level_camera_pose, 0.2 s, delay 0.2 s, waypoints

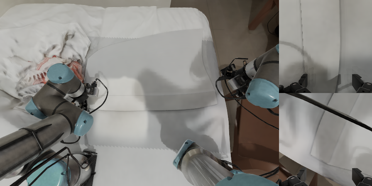R 398 608 302, -2 99 16, -47 -15 87, 88. L -282 722 264, 0 100 0, -7 0 -100, 87. Camera 757, -2 91 41, 100 2 0
R599652325498599516453485587088 L429680316500600500493500400087

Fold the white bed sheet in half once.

R593677318499600502488498599088
